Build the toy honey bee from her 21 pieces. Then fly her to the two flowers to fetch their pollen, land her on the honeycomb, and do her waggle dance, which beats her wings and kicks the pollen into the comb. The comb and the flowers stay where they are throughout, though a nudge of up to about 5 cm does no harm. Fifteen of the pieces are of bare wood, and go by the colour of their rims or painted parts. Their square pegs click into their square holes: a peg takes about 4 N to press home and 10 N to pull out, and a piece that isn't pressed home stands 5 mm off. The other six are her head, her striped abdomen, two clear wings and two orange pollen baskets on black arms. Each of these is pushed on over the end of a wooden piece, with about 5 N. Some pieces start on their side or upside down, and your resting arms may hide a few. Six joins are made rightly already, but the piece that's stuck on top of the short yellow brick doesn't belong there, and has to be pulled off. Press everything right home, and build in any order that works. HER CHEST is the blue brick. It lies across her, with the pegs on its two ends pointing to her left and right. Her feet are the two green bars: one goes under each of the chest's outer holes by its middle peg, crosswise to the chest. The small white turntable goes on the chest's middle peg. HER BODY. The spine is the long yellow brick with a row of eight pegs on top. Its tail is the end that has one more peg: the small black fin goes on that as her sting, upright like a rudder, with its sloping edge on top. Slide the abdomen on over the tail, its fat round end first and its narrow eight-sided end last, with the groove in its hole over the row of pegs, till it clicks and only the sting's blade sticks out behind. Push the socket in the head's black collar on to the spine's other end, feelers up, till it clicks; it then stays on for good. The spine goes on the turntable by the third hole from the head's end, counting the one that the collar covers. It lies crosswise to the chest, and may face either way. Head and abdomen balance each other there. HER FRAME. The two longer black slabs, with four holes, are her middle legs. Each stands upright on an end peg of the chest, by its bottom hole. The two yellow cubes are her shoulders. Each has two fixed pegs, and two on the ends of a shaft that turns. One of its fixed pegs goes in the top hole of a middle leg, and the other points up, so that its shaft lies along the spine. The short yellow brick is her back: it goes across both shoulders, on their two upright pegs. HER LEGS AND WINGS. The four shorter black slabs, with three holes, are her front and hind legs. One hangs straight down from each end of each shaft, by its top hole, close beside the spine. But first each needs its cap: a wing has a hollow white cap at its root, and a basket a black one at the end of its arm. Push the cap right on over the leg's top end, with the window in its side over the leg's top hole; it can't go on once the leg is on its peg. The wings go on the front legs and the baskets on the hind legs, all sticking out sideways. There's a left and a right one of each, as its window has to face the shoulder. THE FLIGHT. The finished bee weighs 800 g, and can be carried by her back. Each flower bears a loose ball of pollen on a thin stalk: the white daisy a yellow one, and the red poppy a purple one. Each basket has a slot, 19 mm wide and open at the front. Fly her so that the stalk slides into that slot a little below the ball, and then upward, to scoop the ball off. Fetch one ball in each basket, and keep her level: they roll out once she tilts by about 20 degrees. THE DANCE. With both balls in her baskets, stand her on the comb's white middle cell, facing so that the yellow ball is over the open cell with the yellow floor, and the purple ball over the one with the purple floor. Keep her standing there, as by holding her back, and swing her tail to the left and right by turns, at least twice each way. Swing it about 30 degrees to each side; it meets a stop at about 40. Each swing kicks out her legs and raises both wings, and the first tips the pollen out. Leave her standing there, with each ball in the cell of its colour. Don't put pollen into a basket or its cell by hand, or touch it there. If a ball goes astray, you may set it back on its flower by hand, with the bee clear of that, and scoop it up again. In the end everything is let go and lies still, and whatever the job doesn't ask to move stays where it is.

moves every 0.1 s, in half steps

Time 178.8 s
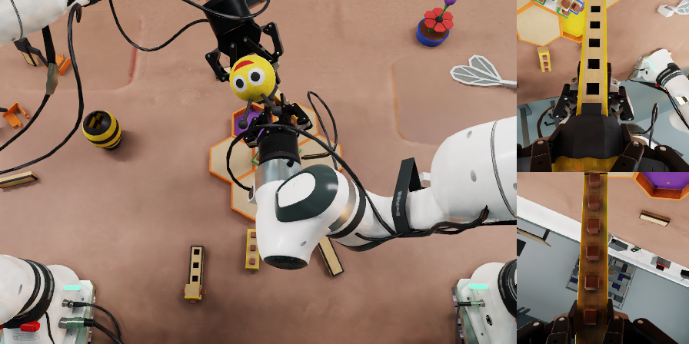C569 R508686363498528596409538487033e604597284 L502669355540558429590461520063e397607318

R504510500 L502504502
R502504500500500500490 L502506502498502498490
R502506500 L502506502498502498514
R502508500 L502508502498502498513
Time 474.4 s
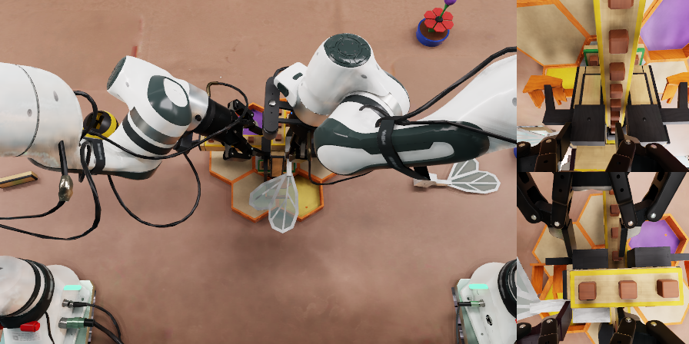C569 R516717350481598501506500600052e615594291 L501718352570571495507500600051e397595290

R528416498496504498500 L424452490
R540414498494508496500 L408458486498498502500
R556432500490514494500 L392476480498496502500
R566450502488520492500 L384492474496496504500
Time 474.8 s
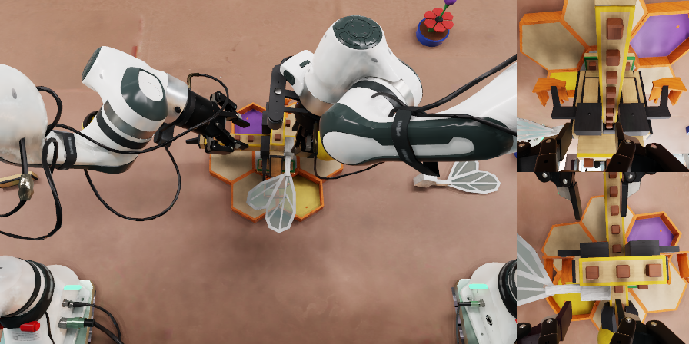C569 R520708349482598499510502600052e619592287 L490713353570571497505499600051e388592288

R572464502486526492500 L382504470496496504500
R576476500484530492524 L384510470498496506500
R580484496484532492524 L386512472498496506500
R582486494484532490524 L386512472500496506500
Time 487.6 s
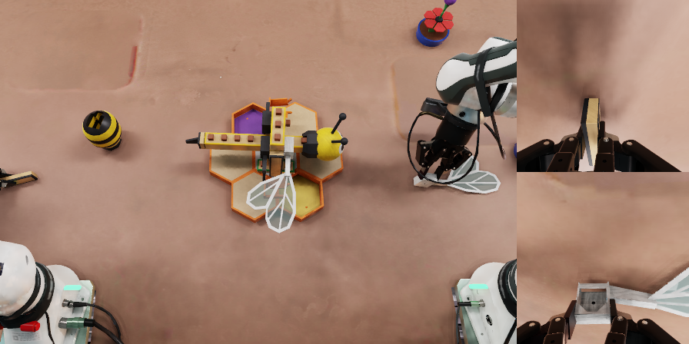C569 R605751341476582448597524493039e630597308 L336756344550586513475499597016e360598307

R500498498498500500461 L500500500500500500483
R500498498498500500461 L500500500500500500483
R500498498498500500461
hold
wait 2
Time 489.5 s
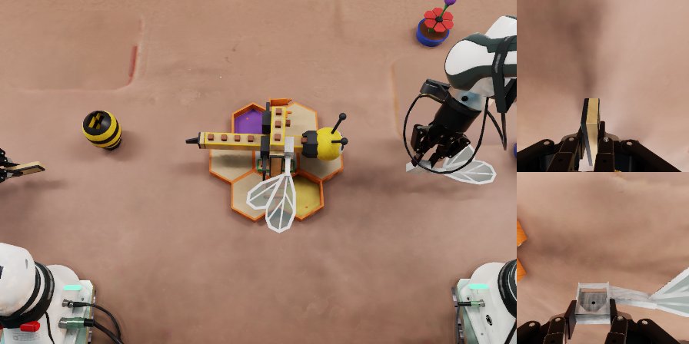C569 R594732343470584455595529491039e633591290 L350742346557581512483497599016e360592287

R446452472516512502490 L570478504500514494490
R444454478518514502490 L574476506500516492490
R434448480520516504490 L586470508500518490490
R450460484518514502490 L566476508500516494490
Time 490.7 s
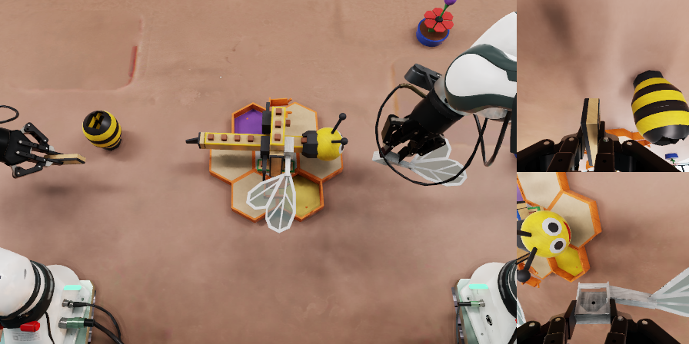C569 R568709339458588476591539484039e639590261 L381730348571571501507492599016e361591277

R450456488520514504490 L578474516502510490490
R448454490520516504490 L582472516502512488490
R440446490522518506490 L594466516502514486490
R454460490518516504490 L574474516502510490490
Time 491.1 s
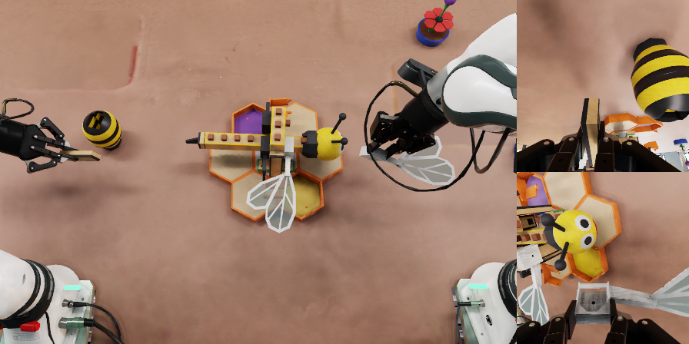C569 R559702338455588485589542483039e642591254 L392726349574567496513491599016e362590276

R452456490518516504490e516518436 L576472520504512490490
R448452490518516506490e514518438 L580470522504512488490
R440446492520518506490 L592464524506514486490
R456458496518516504490 L572472524504512488490
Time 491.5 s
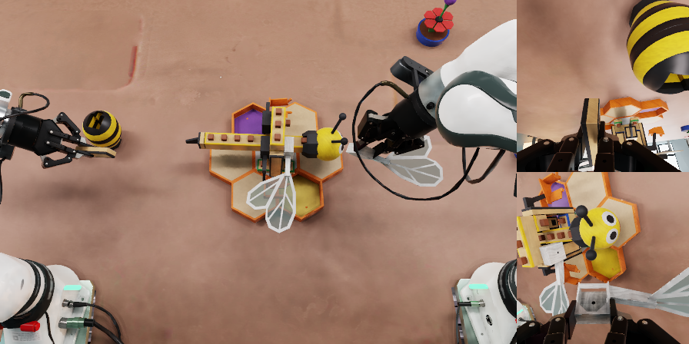C569 R551695336453588493587545481039e643593248 L403722349578563492519489598016e362590276

R450450498518516506490 L574472524506514488490
R442444498518516508490 L580470526506516488490
R432436498520518508490 L592468528506518486490
R444448498516514506490 L574478526506514490490
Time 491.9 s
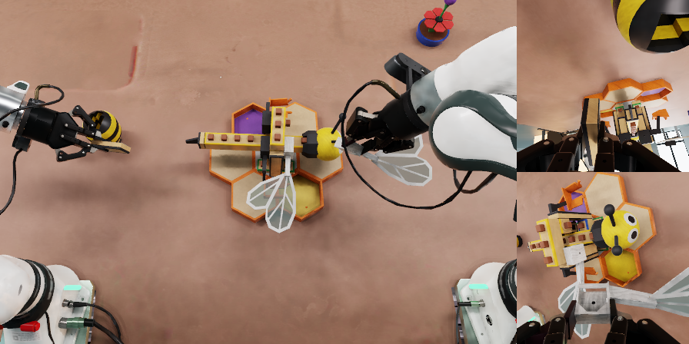C569 R543688336451587502585549480039e644595243 L414717351581558488525485596016e363590277

R440444496516514508490 L576480526506516490490
R438440498518516510490 L580482524504516488490
R430434498520518510490 L592478526504518486490
R444446496516514508490 L572490526504514490490
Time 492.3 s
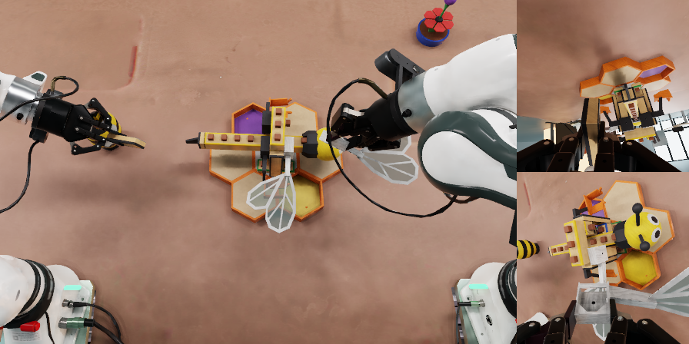C569 R535681335449585511583552479039e643596240 L424711351583553484530481593016e364590278

R442444494516514508490 L576494528504516492490
R440440498516514508490 L582494528504518490490
R432432502520516510490 L594488528504520488490
R448446504516514508490 L578498526502516490490
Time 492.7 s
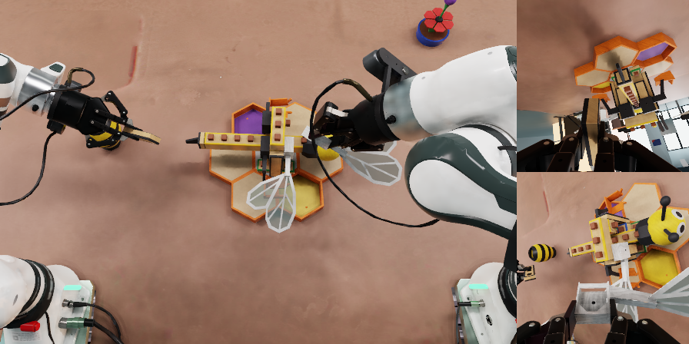C569 R525673333446582519579557479039e642596238 L434706352585549480536477590016e367590281

R452448508516514506490 L582498528502516490490
R452450512518514504490 L586496528502518490490
R446444514520516506490 L598490530504520488490
R456454514516512504490 L582498528502516490490
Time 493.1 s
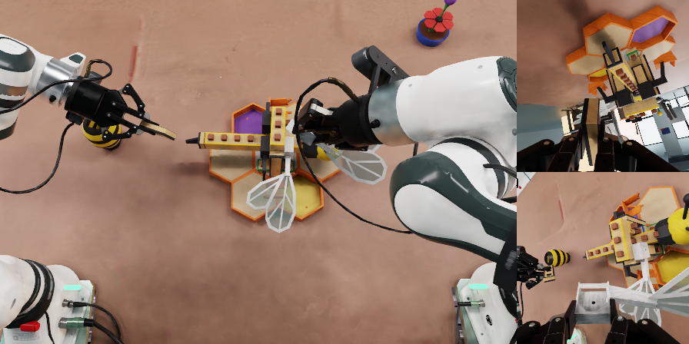C569 R518666333445579526576561478039e640597237 L445702354585545474541473587016e370591285

R464472520514510502490 L586500528502516490490
R472486532510508502490 L590498526504518488490
R472496540510508502490 L602494528504520486490
R476500534508508502490 L586500526504516490490
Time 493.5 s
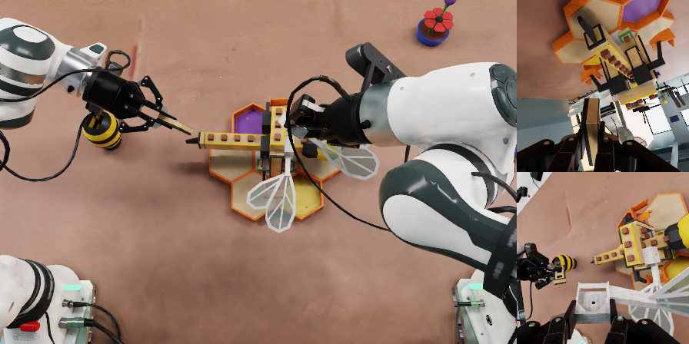C569 R515664335445577531575562479039e637597236 L455698355586541468546469583016e374591290

R472510538504506500490 L590502526502516490490
R470518542 L594500524502516488490
R466524550 L606494524504520486490
R468520542 L588502522504516488490
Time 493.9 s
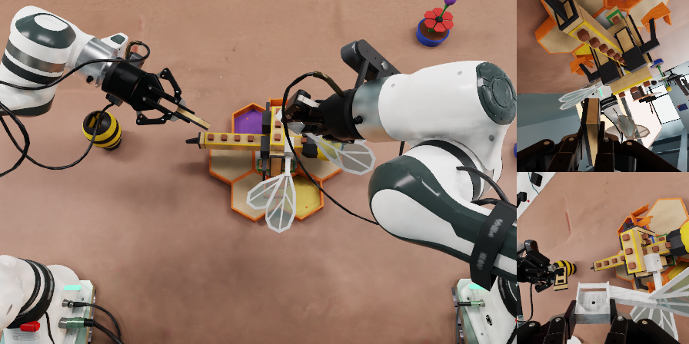C569 R514667339446578533575562478039e634596239 L465693356585537463550465579016e379592294

R472514532 L594502524504516488490
R476504522 L598500524502518488490
R478498516 L608496524502520486490
R482494512506498502490 L592504522502516488490
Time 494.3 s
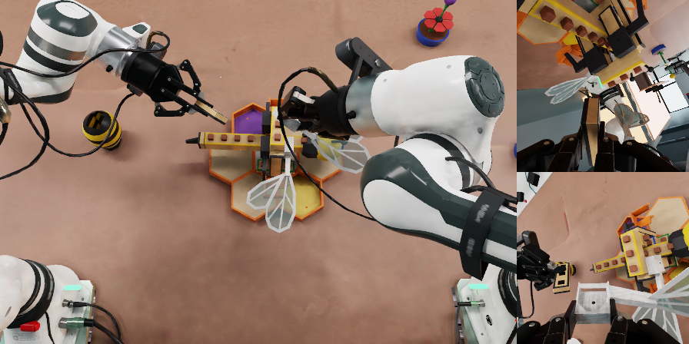C569 R512668341446578532575562477039e632595242 L475689357584534457554461575016e384594298

R484496512506500502490 L596506522502516488490
R486498510 L602504522502518486490
R490502506 L606500520502518484490
R494502506 L594506520502516488490
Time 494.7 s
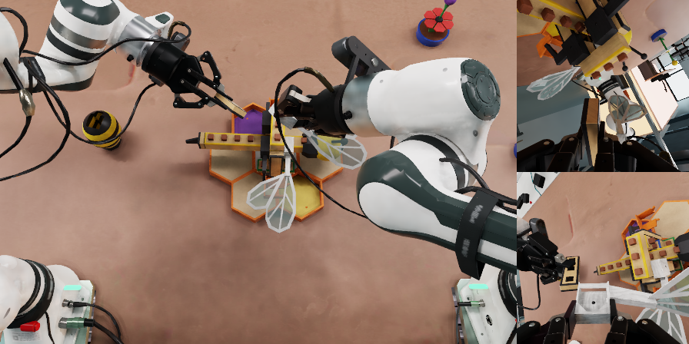C569 R511668342445577534575563479039e631594244 L484685359583530453556457571016e388596302

R496500504 L588510518502514488490
L580512516502514490490
L576512514500512490490
L570514512500512490490e540536552
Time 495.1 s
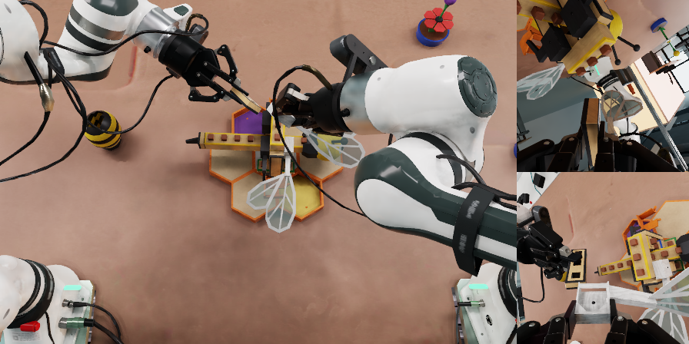C569 R510668343445577533575563479039e631594245 L493683360581529448559453566016e393599306

R502500496 L566516510500510490490e536536548
R504500498 L558518510498508492490
R504500498 L550520514498506492490
R504500500 L544520514498506492490
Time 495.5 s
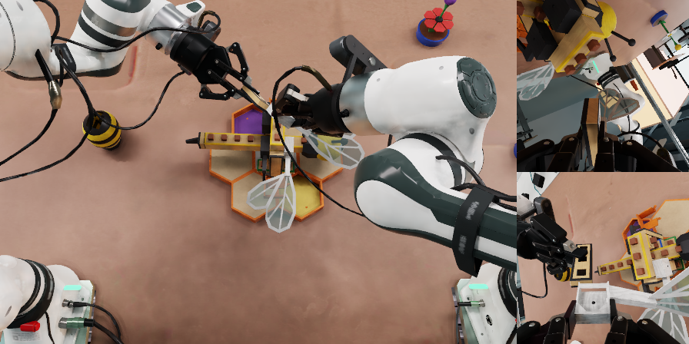C569 R510668342445577533575563478039e631594245 L498681360580528446560451563016e395601308

R504500500 L544518514498506492490
R504500500 L546518512496506492490
R504500500 L542520510496506492490
R504500500 L536522508496504494490
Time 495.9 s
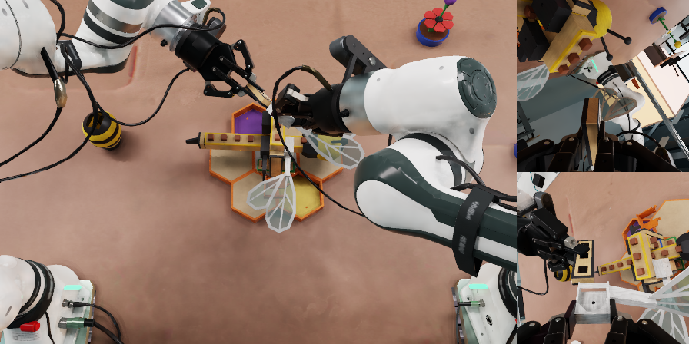C569 R510668342445577533575563478039e631594245 L500681361579527445560450562016e396601309

R504500500 L532524508494504494490
R504500500 L530524508494502494490
R504500500 L528524506494502494490
R504500500 L528524506494502494490
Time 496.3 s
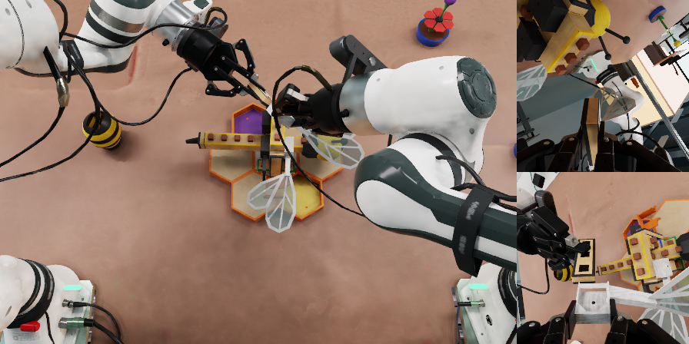C569 R510668342445577533574563478039e631594245 L501680361579527445560450562016e396602310

R504500500 L524526506496502496490
R504500500 L518526504
R504500500 L510520504
R504500500 L502510502
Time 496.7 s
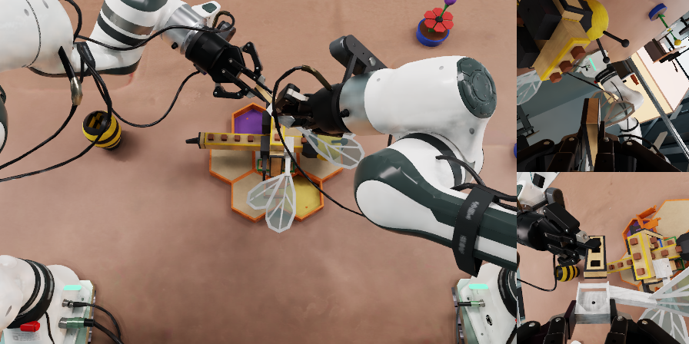C569 R510668342445577533574563478039e631594245 L504684362579524444560450562016e399605313

R504500500
R504500498 L496494498
R504500498 L496494496
R504500498 L496494494
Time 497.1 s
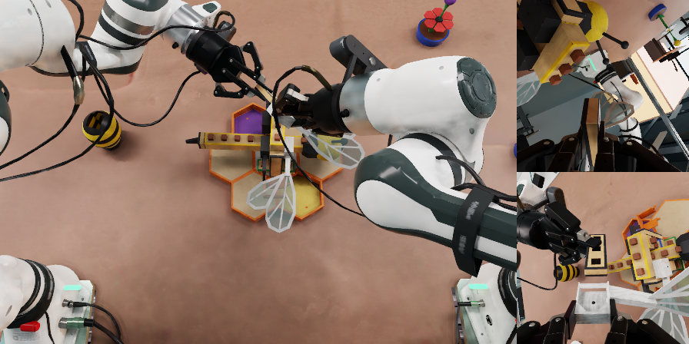C569 R510668342445577533575563478039e631594245 L504684363579524443560450562016e399605314

R504498498 L496496494
L496496494
L496496494
L496498494
L496500494
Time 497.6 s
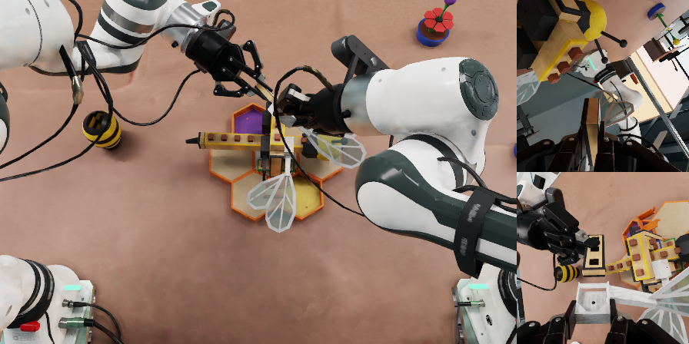C569 R510668342445576534575563478039e631594244 L504683363579524444560449562016e399605314

L496504494
L496504494
L498504496
hold
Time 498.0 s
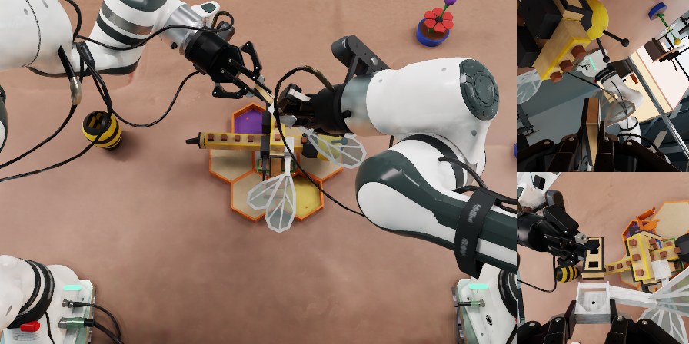C569 R510668342445576534575563478039e631594244 L504683362579524443560450562016e399605313

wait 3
R498502504
R498502508500496500490
R498504512
R496506514
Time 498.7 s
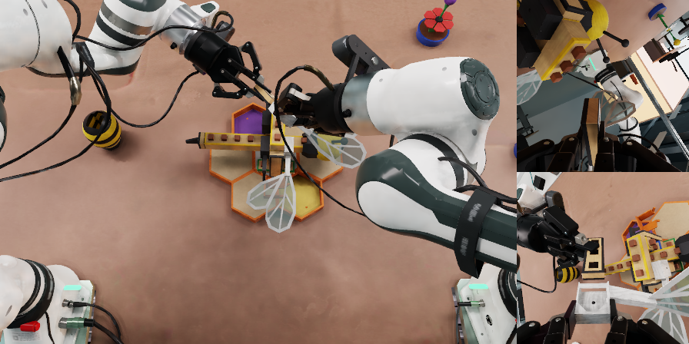C569 R511668343445576534574563478039e631594244 L504683362579524444560450562016e399605313

R494508516
R492510516
R490512516
R490512518
R488512518
R488512520
R488512518
R486512518
R486510518
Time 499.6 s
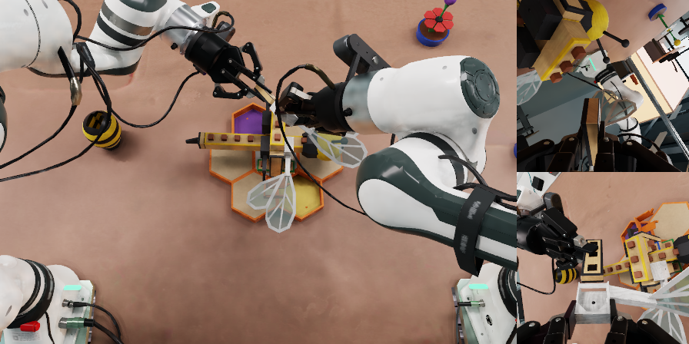C569 R511668343446577534575563478039e631594245 L504684362579524444560449562016e399605313

R486510518
R486508516
R488504512
R488498506
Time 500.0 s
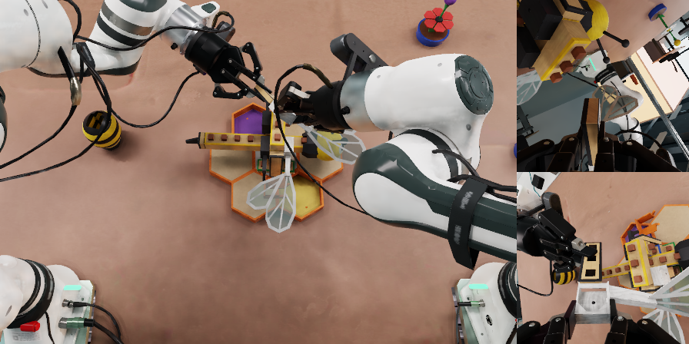C569 R511670345445577534575563479039e630593247 L504684362579524444560450562016e399605313

R490492502
R494492498
R498494496
R502498496
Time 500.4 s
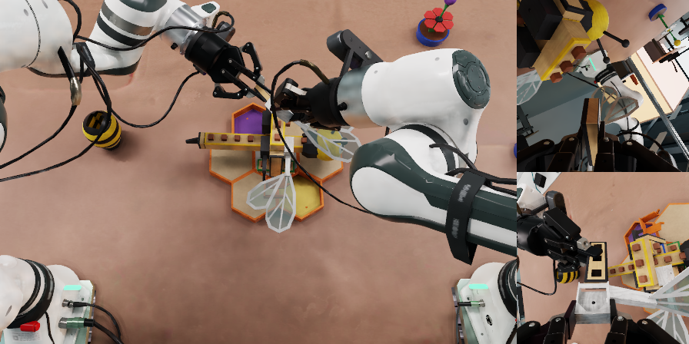C569 R509669346444576533575563480039e630593249 L504684362579524444560450562016e399605313

R504500496
R504500496
R504500496
R504500496
R504500496
R504500496
R504500496
R504500496
R504500496
R504500496
R504500496
R504500496
R504500498
R504500498
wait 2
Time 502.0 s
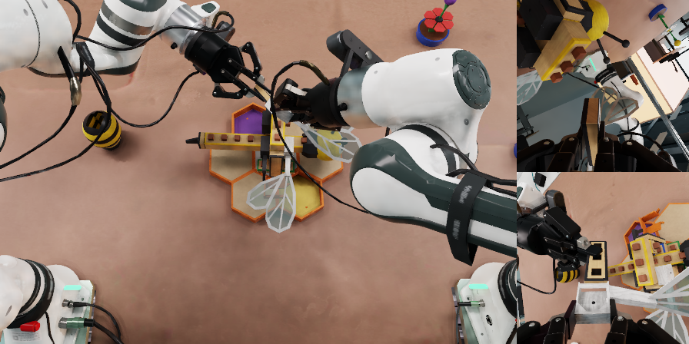C569 R509669346444576533575563480039e630593249 L504684362579524444560450562016e399605313

hold
R504502500
hold
hold
hold
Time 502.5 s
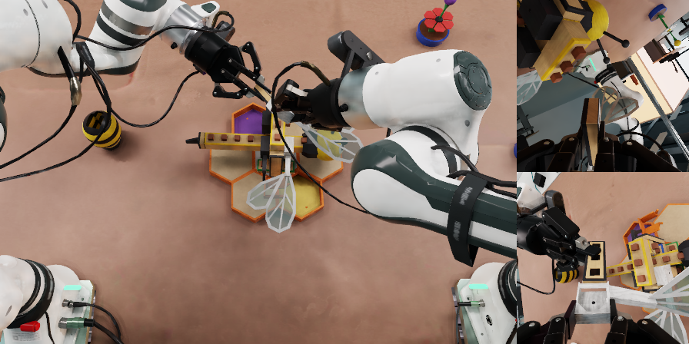C569 R510669346445576533575563480039e630593248 L504683362579524444560450562016e399605313

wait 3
R500500500498498502490
R502500500
hold
R502502500
hold
hold
R496502498
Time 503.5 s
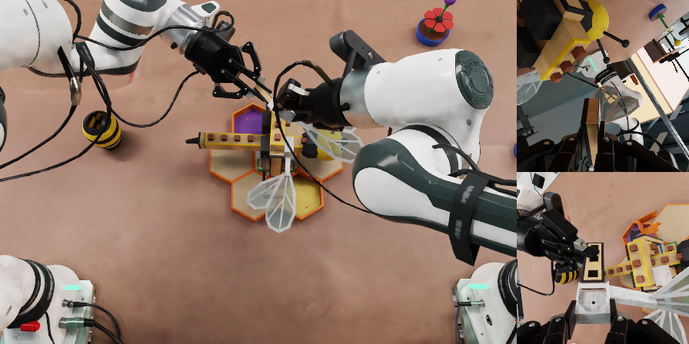C569 R510669346445577533575563479039e630593248 L504683362579524444560450562016e399605313

R496502500
R496502500
R496504502
R496504504
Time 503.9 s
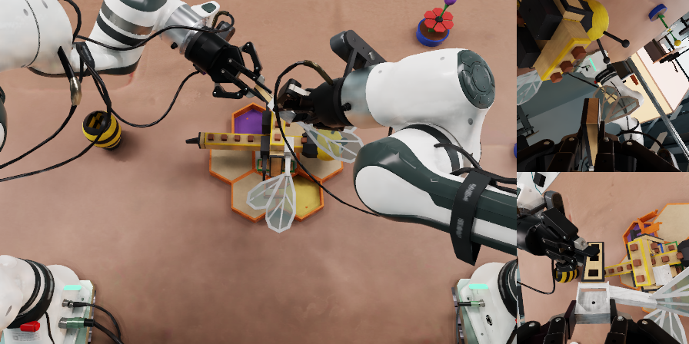C569 R510669346444576533575563480039e630593248 L504683362579524444560450562016e399605313

R494506504
R494506504
R492506506
R492506506
R490508508
R490510510
R490512512
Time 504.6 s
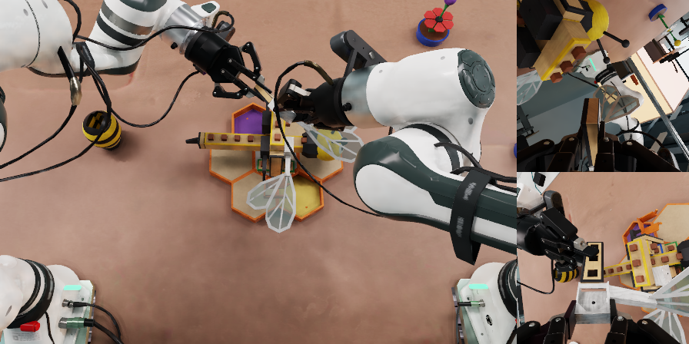C569 R511670346444576532575563480039e630593249 L504683362579524444560450562016e399605313

R488512514
R488510514
R488506514
R488504514
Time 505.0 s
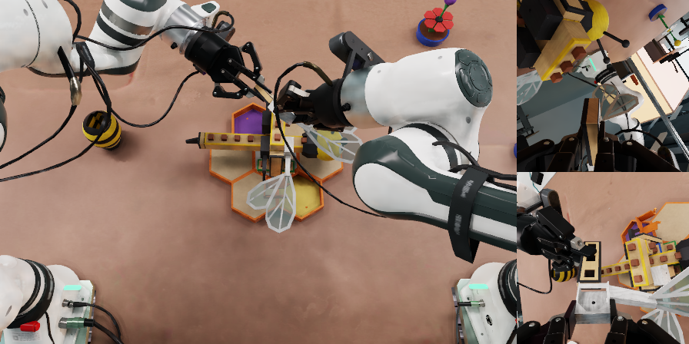C569 R511671346444577531575563480039e630593250 L504684362579524444560450562016e399605313

R488502514
R488502514
R488500512
R490500508 L504500494
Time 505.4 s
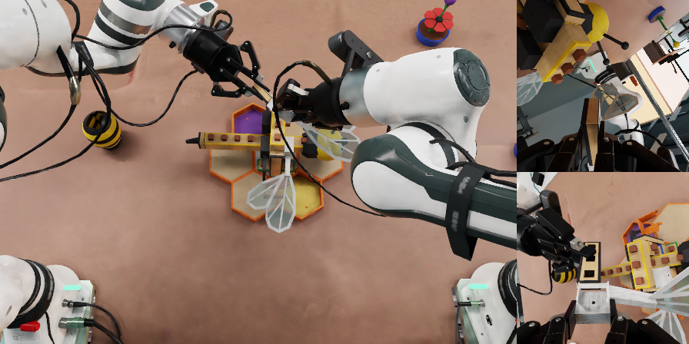C569 R510671347444576532575563480039e630592251 L503684363579525444560450563016e398605313

R492498506 L506498492
R494498506 L508498492
R494496504 L508496490
R494496504 L508496490
R500494498 L508496490
R502492494 L508496490
R506492488 L508496490
R504484484498500500490 L508496490
R502476482 L508496490
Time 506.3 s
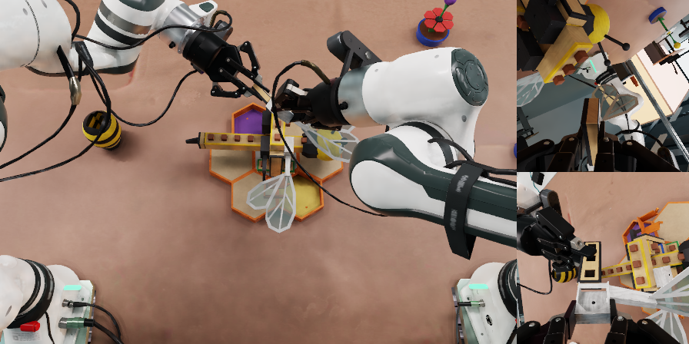C569 R510672347444576531575563480039e629592251 L503684363579525444560450562016e399605313

R504478484 L508494492
R504480488 L508494494
R506484488 L504496498
R508484488 L500498504
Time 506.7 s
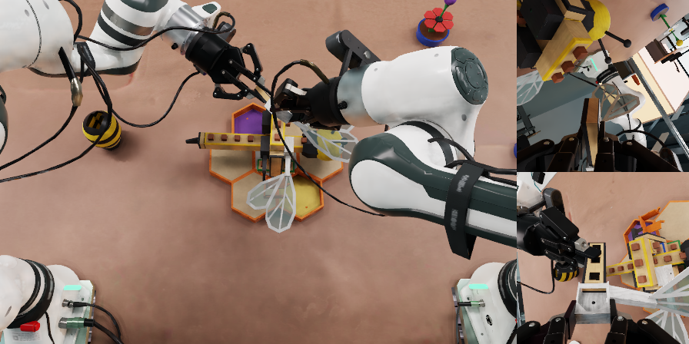C569 R509671346443576531575563480039e630592251 L504684361578525443561450562016e399605313

R508484488 L498498504
R508484488 L498498504
R508484488 L498498504
R508484490 L498498506
R506488492 L498498506
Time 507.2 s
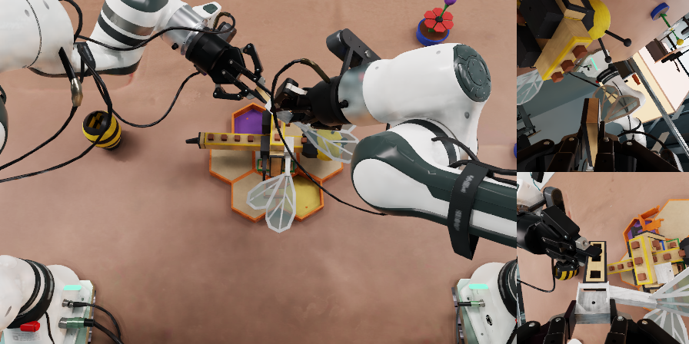C569 R509669346443577530575563479039e630592250 L504684361578525443561450562016e399605313

R506492494 L498500506
R506500498 L498500506
R506508500 L498500506
R506512502 L498500506
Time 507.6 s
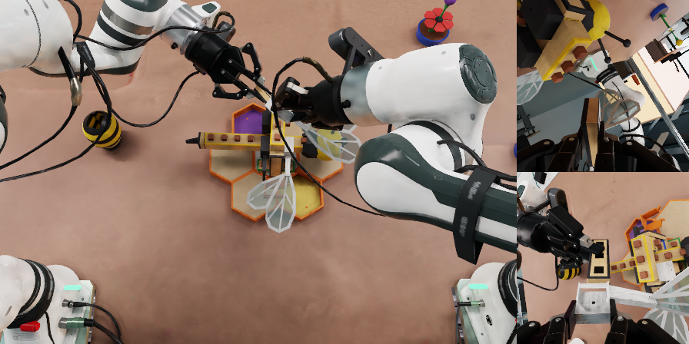C569 R509667345443576531574564479039e631593248 L504684362579525443560450562016e399605313

R504512502 L500500504
R504512502
R504510502
R502508502
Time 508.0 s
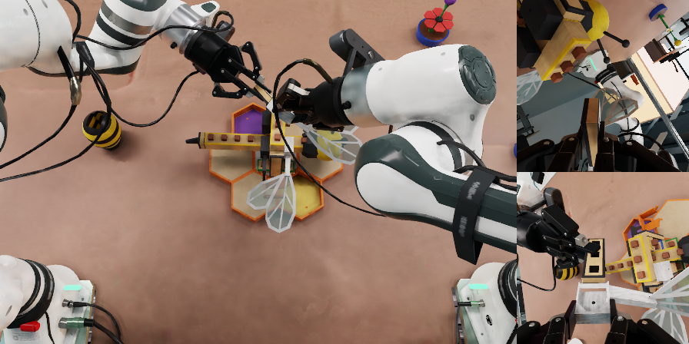C569 R510669345444577531575563479039e631593248 L504683362579524444560450562016e399605313

R500504502
hold
R498500504
R496500504
R496500504
R496498504
R496498504
R496498504
R496498502
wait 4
R496500502
hold
R496500502
R496502504
R496502504
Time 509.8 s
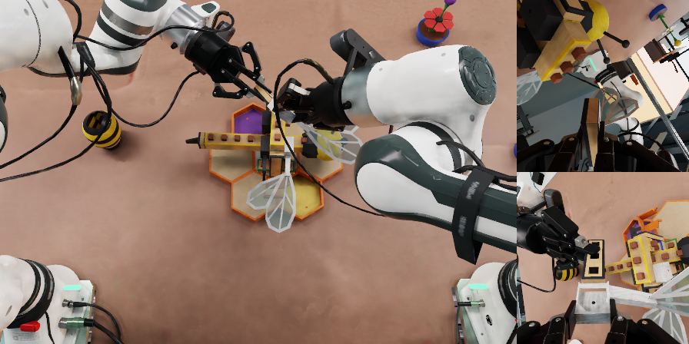C569 R510669345444577531575563479039e631593248 L504684362579524444560450562016e399605313

R496502504
R496502504
R498500504
hold
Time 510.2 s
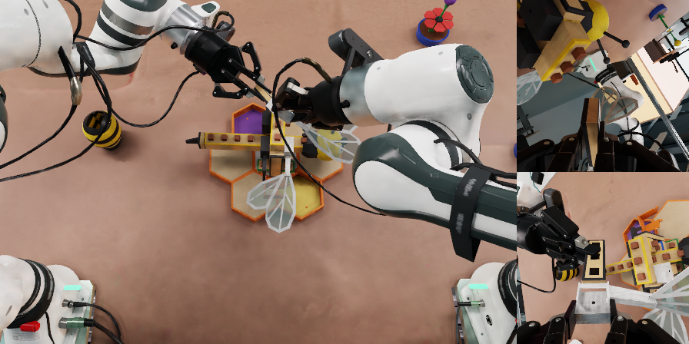C569 R510669346444577531575563479039e630593249 L504684362579524444560450562016e399605313

R500500502
hold
R500502502
hold
hold
R500502502
R500502502
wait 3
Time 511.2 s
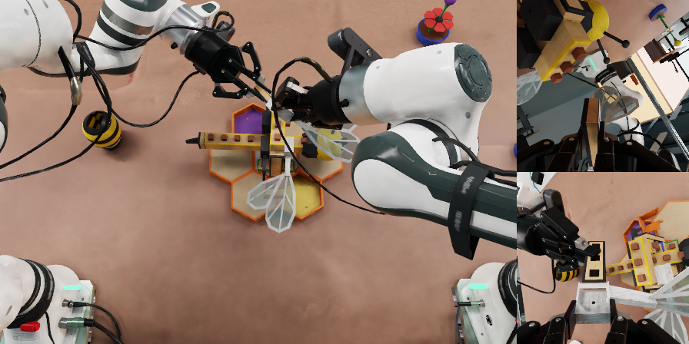C569 R510670346444577531575563479039e630592250 L504684362579524444560450562016e399605313

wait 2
R500500502
hold
R498502502
hold
R498502502
R498502502
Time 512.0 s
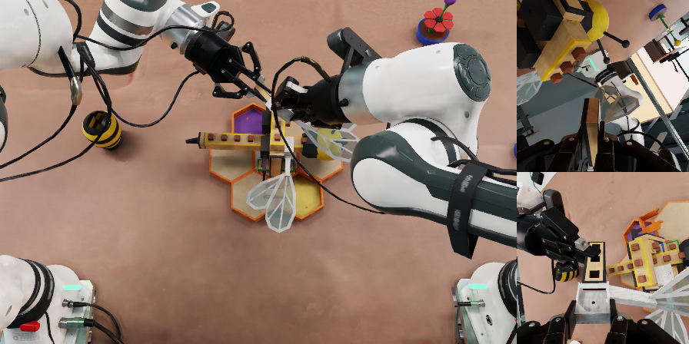C569 R509670347444577531575563479039e630592250 L504684362579524444560450562016e399605313

R498502504
R498502504
R498504504
R498504504
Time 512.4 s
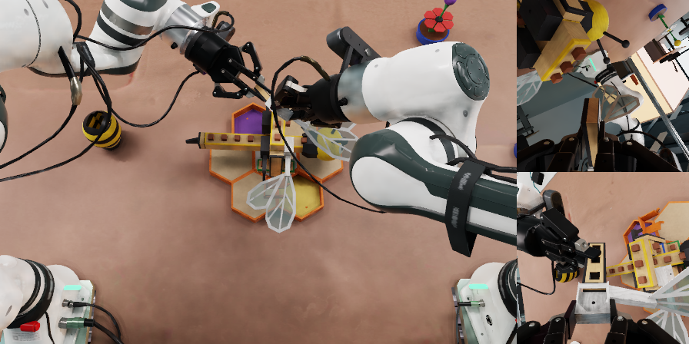C569 R509670347444577531575563479039e629592251 L504684362579524444560450562016e399605313

R498504504
R498504504
R498504506
R498504506
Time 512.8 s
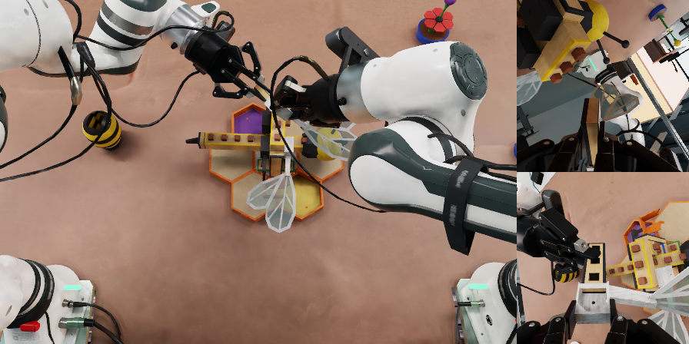C569 R509671348444577531575563479039e629592252 L504684362579524444560450562016e399605313

R498504506
R500502504
hold
hold
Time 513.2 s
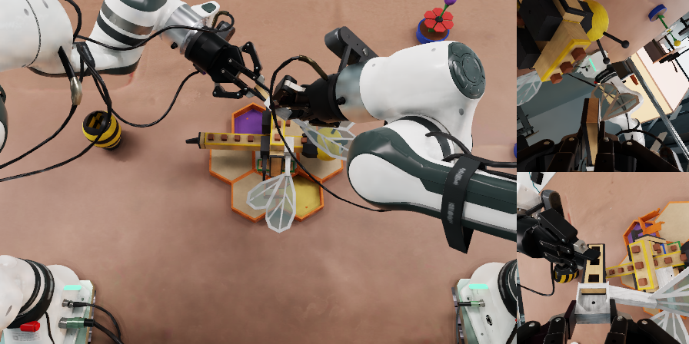C569 R509671348444577531575563479039e629592253 L504684362579524444560450562016e399605313

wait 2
R498504508498500500490 L500498496
R496512514496500500490 L502496494
R494516520494498500490 L502496494
R492518524494496502490 L502496494
R492520526494496502490 L502496494
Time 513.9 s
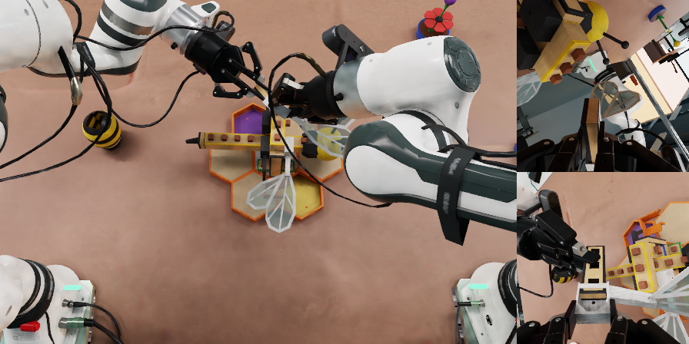C569 R508673350444577529575563479039e628591256 L504684362579525444560450563016e399605313

R490520526494496502490 L502494492
R490520526494498502490 L502492490
R490522526494500502490 L504488486
R494522526496500504490 L510482476498508496490
